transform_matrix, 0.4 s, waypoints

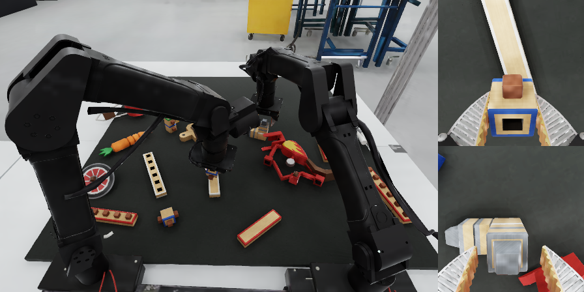R 505 -129 83, 21 -11 -97, -34 -94 3, 48. L 250 38 102, 35 7 -93, -18 -97 -14, 31. Camera -195 -3 566, 75 4 -66, 4 -100 -1
right matrix: 0.915 -0.344 0.210 0.505 -0.328 -0.939 -0.106 -0.129 0.234 0.028 -0.972 0.083; gripper: 0.048
left matrix: 0.919 -0.182 0.350 0.250 -0.218 -0.974 0.067 0.038 0.329 -0.138 -0.934 0.102; gripper: 0.031

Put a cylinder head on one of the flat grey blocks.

right matrix: 0.914 -0.344 0.216 0.503 -0.329 -0.939 -0.103 -0.126 0.238 0.023 -0.971 0.092; gripper: 0.047
left matrix: 0.861 -0.053 0.506 0.266 -0.083 -0.996 0.037 -0.022 0.502 -0.074 -0.862 0.089; gripper: 0.000
